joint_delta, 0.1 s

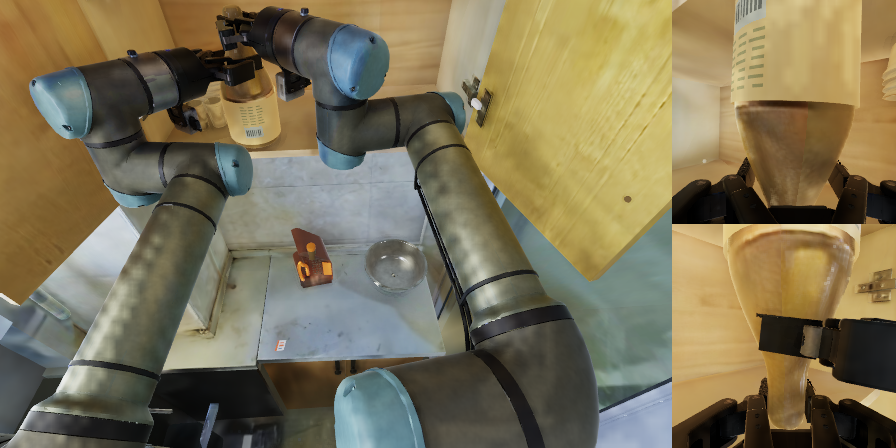R joints 97 -88 76 -168 -57 1, 589 141 967, 76 65 -1, -65 76 0, 33. L joints 81 -96 88 -165 -116 4, 589 138 907, 82 -56 -12, 57 82 0, 71. Camera -50 -8 1123, 69 -2 -73, -5 -100 -3

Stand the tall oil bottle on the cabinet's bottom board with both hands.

R501513488496499499467 L504513491497498501462
